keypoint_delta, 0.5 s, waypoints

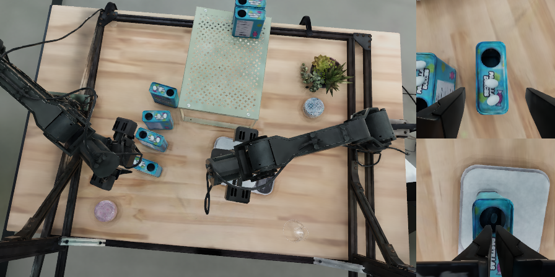R 82 870 106, -16 99 5, 16 -3 99, 3. L -201 878 122, 47 87 -15, -33 2 -94, 53. Camera 1010, 1 98 21, 100 -1 0

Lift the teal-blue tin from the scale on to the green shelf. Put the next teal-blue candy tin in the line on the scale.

R522488497462494455478491554 L500500499499500497501500505
